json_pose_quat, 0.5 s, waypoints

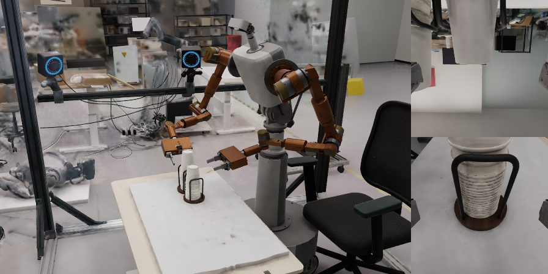R 345 -98 140, 0 89 -45, 100 0 -1, 84. L 252 118 198, 98 -1 -21, 1 100 -1, 84. Camera 874 1743 976, -32 -88 -34, -94 34 0
{"right": {"position": [0.345, -0.098, 0.140], "rotation": [0.371, -0.604, -0.602, -0.368], "gripper": 0.084}, "left": {"position": [0.252, 0.118, 0.198], "rotation": [0.627, 0.001, 0.779, -0.006], "gripper": 0.084}}

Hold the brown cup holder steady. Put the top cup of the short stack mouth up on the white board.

{"right": {"position": [0.354, -0.063, 0.113], "rotation": [0.391, -0.589, -0.588, -0.392]}, "left": {"position": [0.289, 0.109, 0.185], "rotation": [0.709, 0.001, 0.705, -0.004], "gripper": 0.079}}
